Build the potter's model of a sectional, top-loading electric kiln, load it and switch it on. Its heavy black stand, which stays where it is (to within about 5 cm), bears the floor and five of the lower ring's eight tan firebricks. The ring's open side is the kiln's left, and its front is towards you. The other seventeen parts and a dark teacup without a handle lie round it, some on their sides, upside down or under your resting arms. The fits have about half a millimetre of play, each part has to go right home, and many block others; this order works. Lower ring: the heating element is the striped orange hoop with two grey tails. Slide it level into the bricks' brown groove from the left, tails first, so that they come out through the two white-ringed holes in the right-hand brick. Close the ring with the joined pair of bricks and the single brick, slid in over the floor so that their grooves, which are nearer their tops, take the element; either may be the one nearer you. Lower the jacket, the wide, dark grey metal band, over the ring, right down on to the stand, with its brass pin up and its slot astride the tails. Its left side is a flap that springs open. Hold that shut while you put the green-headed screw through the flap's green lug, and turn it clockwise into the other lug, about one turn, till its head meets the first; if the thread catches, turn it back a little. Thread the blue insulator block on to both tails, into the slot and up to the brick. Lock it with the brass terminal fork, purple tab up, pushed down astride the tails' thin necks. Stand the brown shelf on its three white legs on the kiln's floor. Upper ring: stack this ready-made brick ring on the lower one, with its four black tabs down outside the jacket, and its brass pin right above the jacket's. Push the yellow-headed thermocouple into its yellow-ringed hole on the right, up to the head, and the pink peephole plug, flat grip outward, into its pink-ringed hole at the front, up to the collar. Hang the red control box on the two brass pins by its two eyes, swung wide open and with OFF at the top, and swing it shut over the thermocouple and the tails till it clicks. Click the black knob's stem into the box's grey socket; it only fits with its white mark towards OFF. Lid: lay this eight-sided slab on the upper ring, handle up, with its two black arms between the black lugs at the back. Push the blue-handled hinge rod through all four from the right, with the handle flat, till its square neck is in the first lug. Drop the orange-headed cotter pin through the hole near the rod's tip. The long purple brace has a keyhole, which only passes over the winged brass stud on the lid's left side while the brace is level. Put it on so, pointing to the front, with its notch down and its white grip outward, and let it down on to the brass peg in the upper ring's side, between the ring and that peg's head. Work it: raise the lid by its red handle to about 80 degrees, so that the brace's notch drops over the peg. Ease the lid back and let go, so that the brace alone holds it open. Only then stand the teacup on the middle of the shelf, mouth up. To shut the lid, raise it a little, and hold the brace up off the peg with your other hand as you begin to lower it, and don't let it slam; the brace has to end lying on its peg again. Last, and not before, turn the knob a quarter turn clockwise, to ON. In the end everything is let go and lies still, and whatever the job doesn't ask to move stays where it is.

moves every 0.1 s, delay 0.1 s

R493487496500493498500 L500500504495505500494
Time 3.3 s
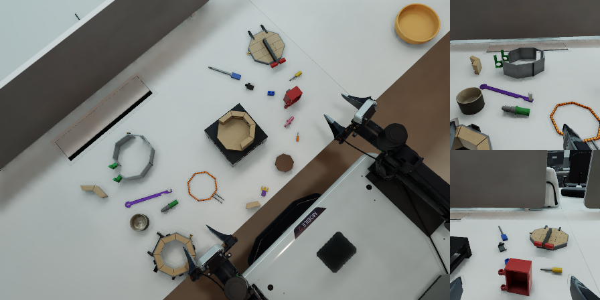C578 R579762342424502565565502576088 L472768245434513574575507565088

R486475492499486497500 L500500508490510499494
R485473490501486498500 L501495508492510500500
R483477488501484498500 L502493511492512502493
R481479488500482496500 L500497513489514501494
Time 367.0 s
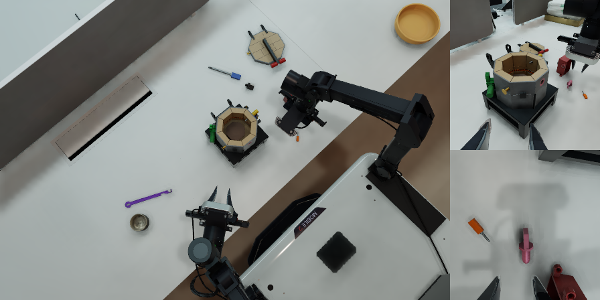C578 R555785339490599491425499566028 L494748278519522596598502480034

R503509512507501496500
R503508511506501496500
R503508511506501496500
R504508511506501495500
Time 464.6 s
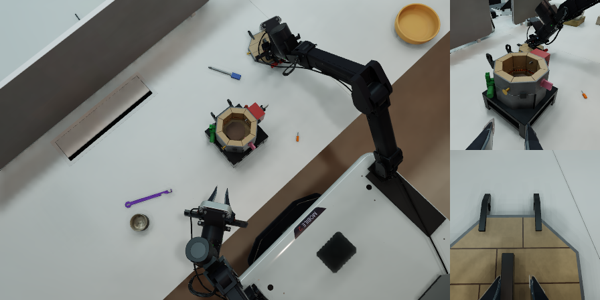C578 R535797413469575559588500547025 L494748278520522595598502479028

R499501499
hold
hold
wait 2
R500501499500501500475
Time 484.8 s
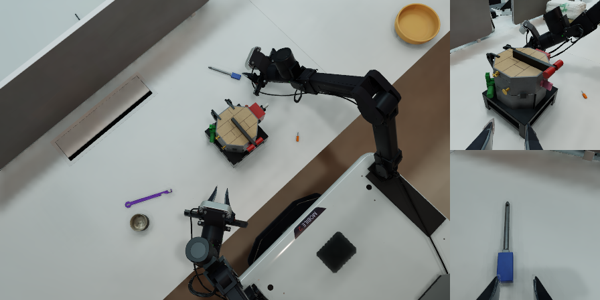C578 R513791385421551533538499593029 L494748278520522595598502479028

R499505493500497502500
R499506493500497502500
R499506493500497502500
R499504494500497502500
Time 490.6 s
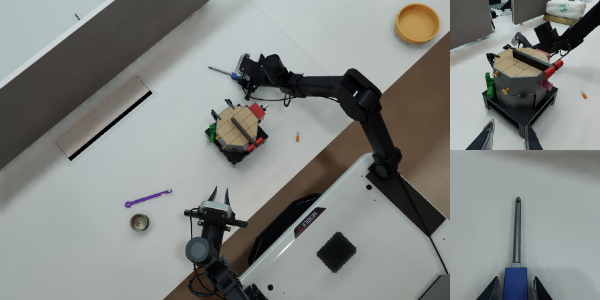C578 R504801385418549530534499594024 L494748278520522595598502479028

R500500500500500499489
R501501500500500499491
R501501500500500500492
R501501500500500500492
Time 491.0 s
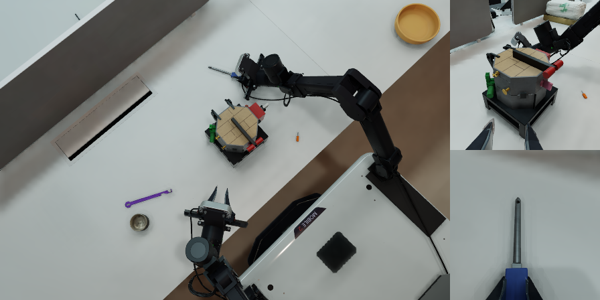C578 R504801385418549530534499594017 L494748278520522595598502479028

hold
hold
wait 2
R501487499
R501473499500499500490
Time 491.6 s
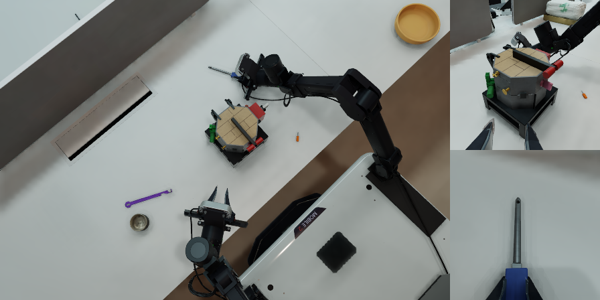C578 R504801385418549530534499594017 L494748278520522595598502479028

R508467495502493500490
R513465492504486501490
R518471489505482501490
R520475487505480500490
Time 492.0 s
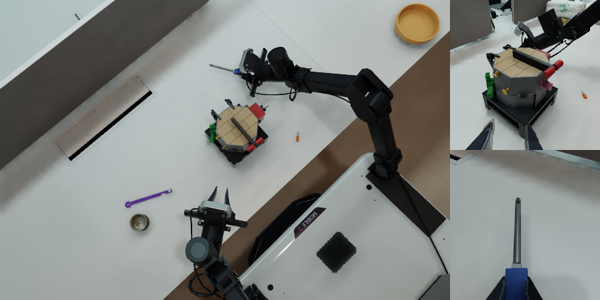C578 R507790383415548524525497597017 L494748278520522595598502479028

R518476484505478500490
R516475483505478501490
R515477483505478501490
R514476483506478501490
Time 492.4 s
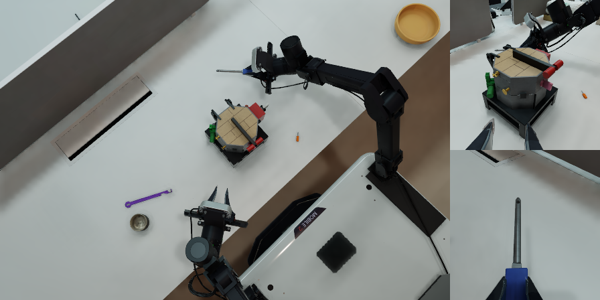C578 R514782379412547505501491600017 L494748278520522595598502479028

R513476483506478501490
R513477482505478502490
R512478481505478502490
R512479481504478502490
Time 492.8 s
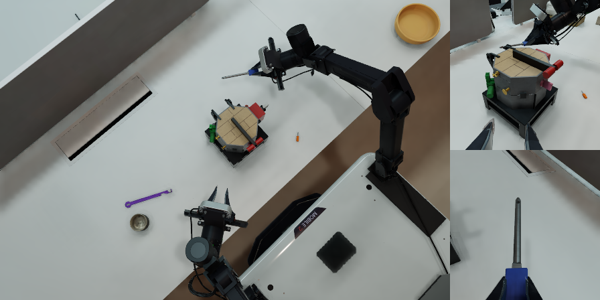C578 R519775375412546487477484596017 L494748278520522595598502479028

R510479480504477502490
R510483480503477501490
R509487479503478500490
R509487478502478501490
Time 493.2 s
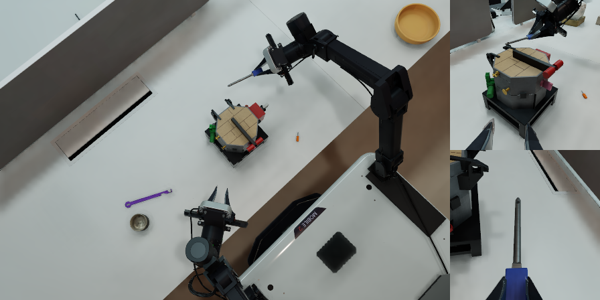C578 R521767371418547468453476585017 L494748278520522595598502479028

R505489480500484501490
R501494483498491501490
R498495487498495501490
R496494487498495502490
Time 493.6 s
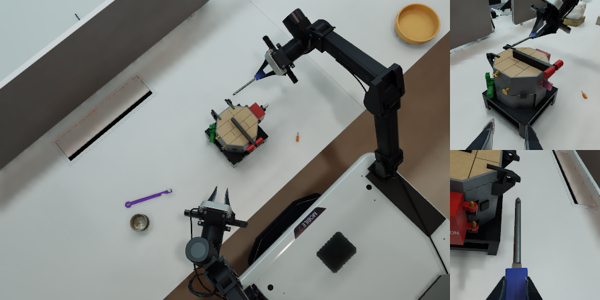C578 R522765367424549457440473576017 L494748278520522595598502479028

R497494489498496501490
R499495491497497501490
R500496493497498501490
R501496495497499501490
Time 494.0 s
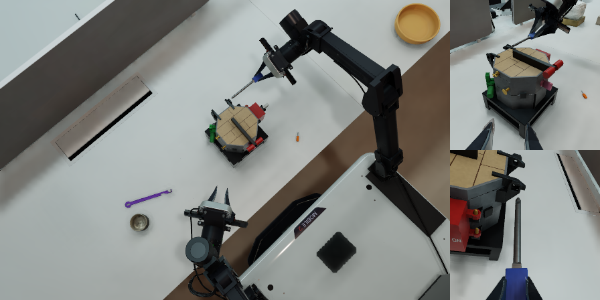C578 R521764365425549455438472573017 L494748278520522595598502479028

R501496495497499501490
R501496495497499501490
R501496495497499501490
R501496495497499501490
R500496495497499501490
R500496495497499501490
R501496495497499501490
R501496495497499501490
R501496495497499501490
R501496495497499501490
R501496495497499501490
R501496495497499501490
R501497495497499501490
R501497496
R500498498
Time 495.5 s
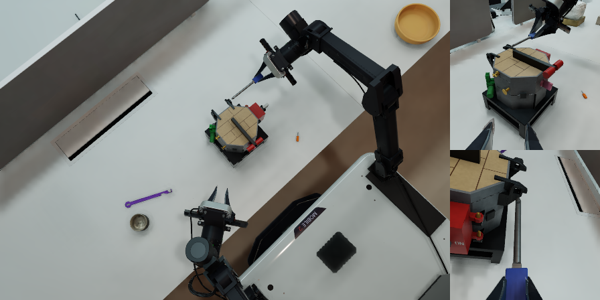C578 R521764364425547454438473574017 L494748278520522595598502479028

R500498499
R500498499
R500498499
R500498499
R500498499
R500498499
R500498499
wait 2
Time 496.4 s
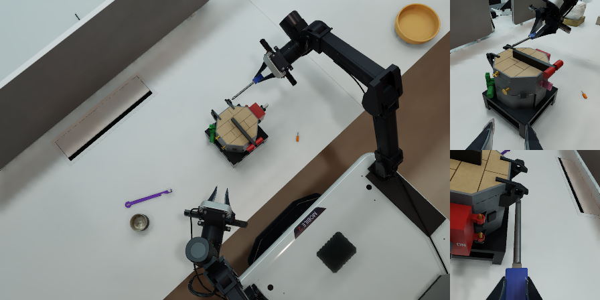C578 R521764363425547453438474574017 L494748278520522595598502479028

R499499498
R497499496499501501490
R497499496
R498499499
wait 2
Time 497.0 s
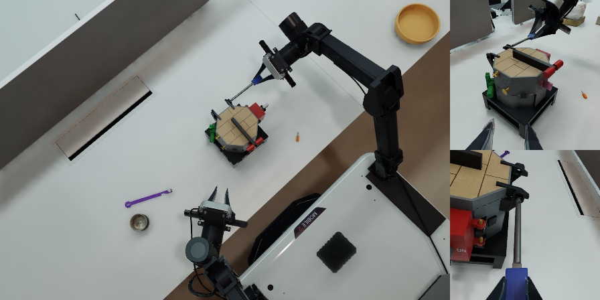C578 R520764362424546453438473574017 L494748278520522595598502479028

hold
hold
hold
hold
R498499498
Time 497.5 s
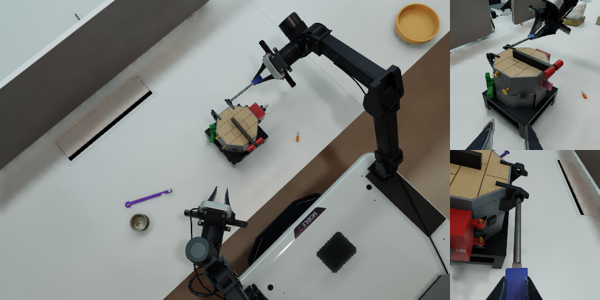C578 R520764362424546453438474574017 L494748278520522595598502479028

R495499496
R495500496
R495501495
R494501496
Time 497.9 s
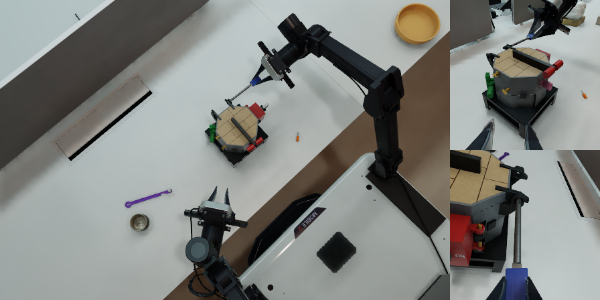C578 R519763361424545453439474574017 L494748278520522595598502479028

R494500497
R494500497
R494500496
R494500497
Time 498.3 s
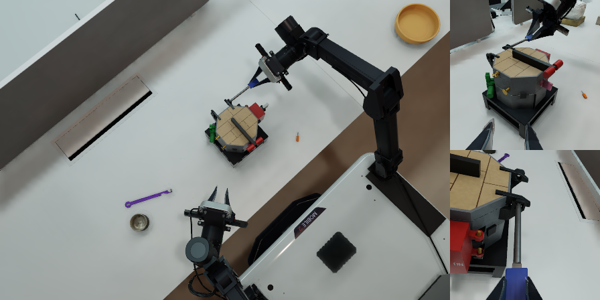C578 R517764359424545453438474574017 L494748278520522595598502479028

R494500497
R494500496
R495500497
R494500497500500499490
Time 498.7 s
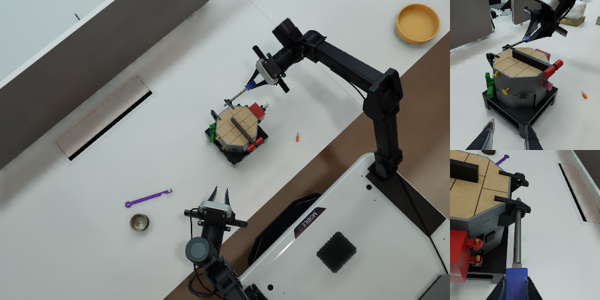C578 R515764358424545453438474574017 L494748278520522595598502479028

R494500496498500498490
R494500496
R494500496497500498490
R493500495496500497490
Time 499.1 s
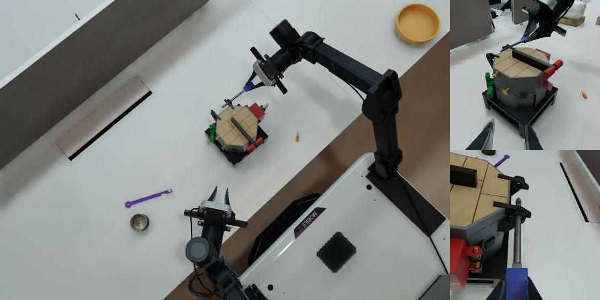C578 R514763356425546453438476575017 L494748278520522595598502479028

R494500496497500498490
R494500496497500498490
R493500495496499497490
R494500496497499498490
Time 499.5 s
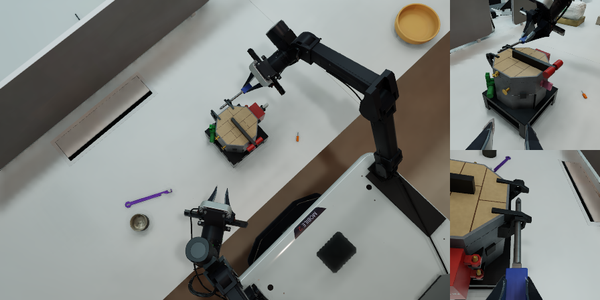C578 R512763355426547451438481576017 L494748278520522595598502479028

R494501496496500498490
R494500495496500498490
R494500495497500498490
R494500495496499498490
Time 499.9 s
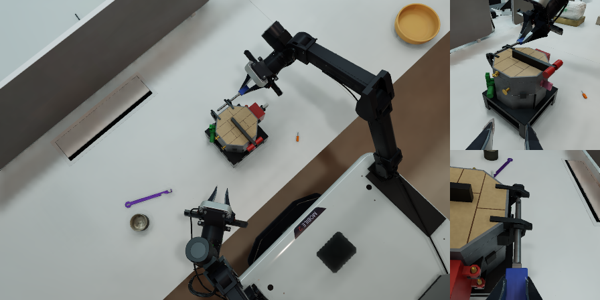C578 R510763353428547449437486577017 L494748278520522595598502479028

R493500495496499497490
R494500495496499498490
R495500495496500498490
R494500495496500498490
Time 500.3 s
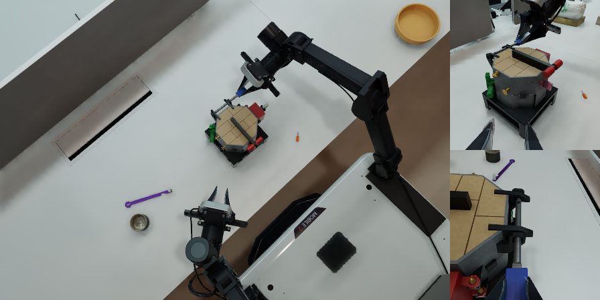C578 R508763352430548447437491577017 L494748278520522595598502479028

R494500495496500498490
R494500494496499498490
R493500494496499498490
R494500494496499498490
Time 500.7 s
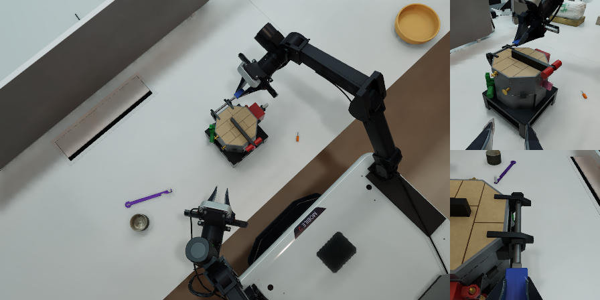C578 R506763350431548446437496577017 L494748278520522595598502479028

R493500495
R491500493
R491500493
R489500492
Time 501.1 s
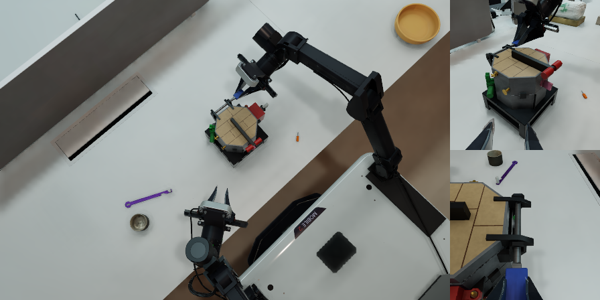C578 R506763350432548445437500578017 L494748278520522595598502479028

R487500490
R500500500500500500490
R500500500
hold
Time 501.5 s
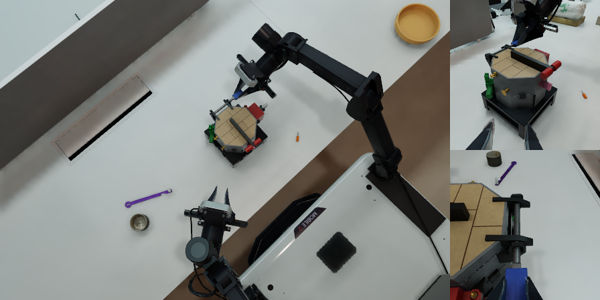C578 R506763350432548445437500578017 L494748278520522595598502479028

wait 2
R500502499501498502490
R500502500503497504490
R500502500502498503490
hold
R500504498
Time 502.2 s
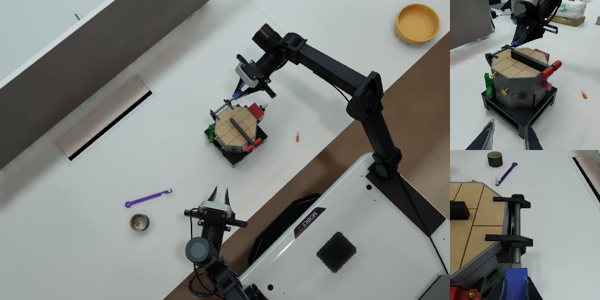C578 R505763350431547444436498577018 L494748278520522595598502479028

R500506497499500499490
R500508496
R500504495
R500501494
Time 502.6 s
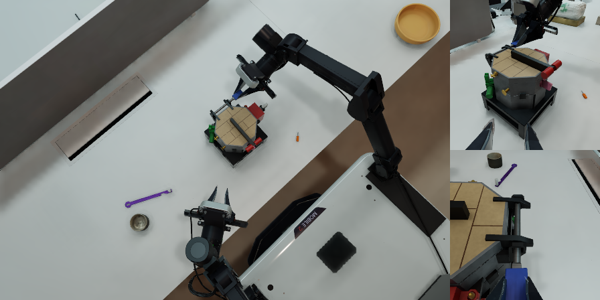C578 R505764350431546445436496577018 L494748278520522595598502479028

R500501494
R499499495499499499490
R499496496500498500490
R498497497
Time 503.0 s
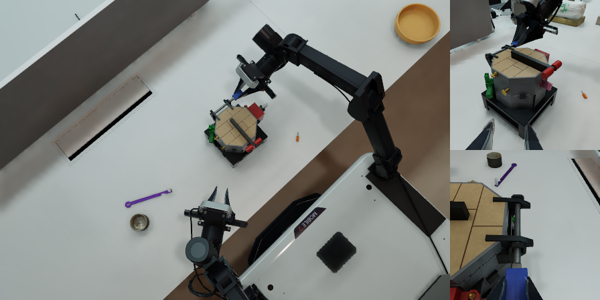C578 R505763350431547445436497577018 L494748278520522595598502479028

R498499499500498501490
R499501500
R499503501500499501490
R500505500
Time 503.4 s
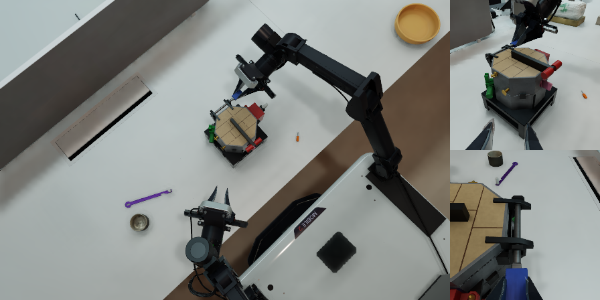C578 R505763350432547445436497577018 L494748278520522595598502479028

R501506500499500499490
R501506499
R502505498
R501503497499500499490
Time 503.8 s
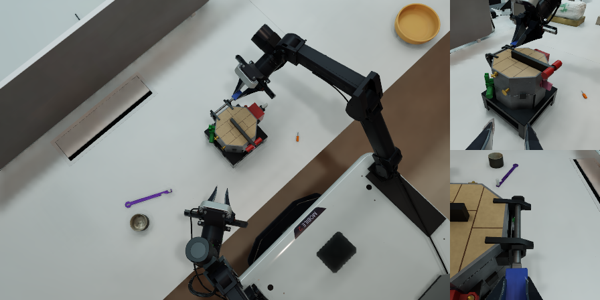C578 R505764349431546444436497576018 L494748278520522595598502479028

R501501496
R501500497
R500499498500499499490
R501500499
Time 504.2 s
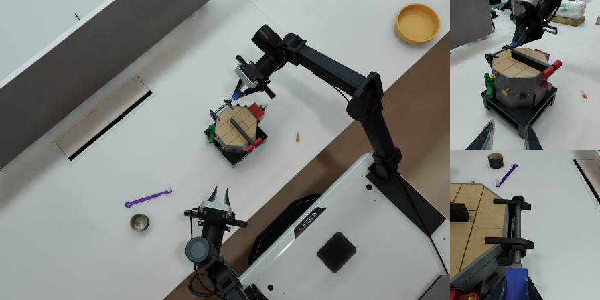C578 R505763349431546444436497577017 L494748278520522595598502479028

R501501501500500500490
R499502500499500500490
R498502500499499499490
R497503499
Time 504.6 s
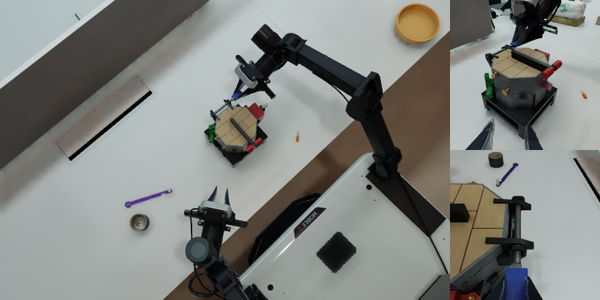C578 R505763349432547444436498577017 L494748278520522595598502479028

R497506497499500498490
R497505496
R497505494498500498490
R498503494
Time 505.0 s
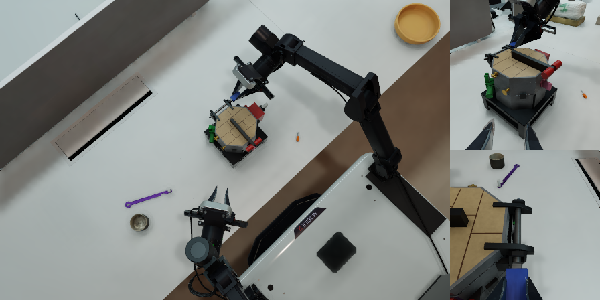C578 R504763348432546443435499576017 L494748278520522595598502479028

R498502493
R498502494
R498501494500499499490
R497499494
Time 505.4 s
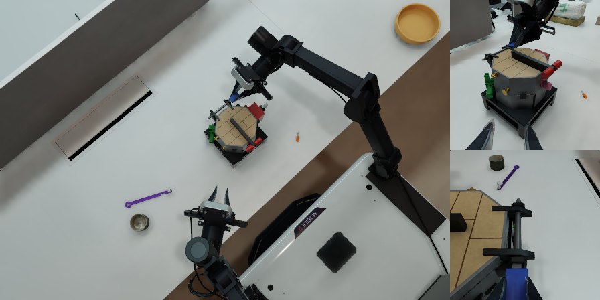C578 R503763347432546443436500577017 L494748278520522595598502479028

R496500493501499500490
R495500493
R495502495
R495504496
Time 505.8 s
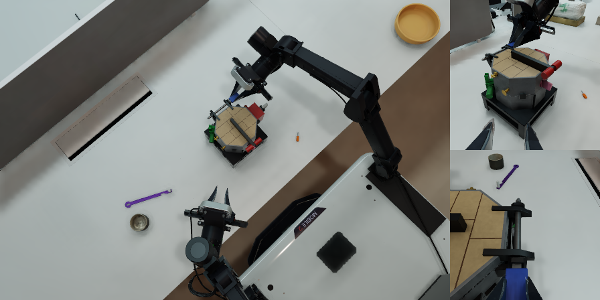C578 R502763347432547444436499577017 L494748278520522595598502479028

R496505495
R496506495500499499490
R496504494
R496502493
